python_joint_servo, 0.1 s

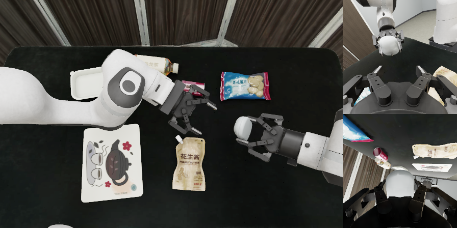R joints -24 -4 -3 -159 78 110 -31, 386 -222 169, 40 83 -39, -92 34 -20, 59. L joints 54 57 -76 -134 -16 145 85, 410 -104 179, -33 -84 -43, -81 49 -33, 78. Camera 157 -9 857, 37 2 -93, 5 -100 0
right.servo_j([-0.422, -0.061, -0.061, -2.774, 1.361, 1.921, -0.549])
right.gripper.move(0.059)
left.servo_j([0.947, 0.994, -1.335, -2.341, -0.278, 2.522, 1.477])
left.gripper.move(0.078)

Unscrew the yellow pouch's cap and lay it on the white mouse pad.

right.servo_j([-0.396, -0.170, -0.015, -2.828, 1.330, 2.093, -0.399])
right.gripper.move(0.019)
left.servo_j([0.908, 0.833, -1.318, -2.358, -0.246, 2.539, 1.434])
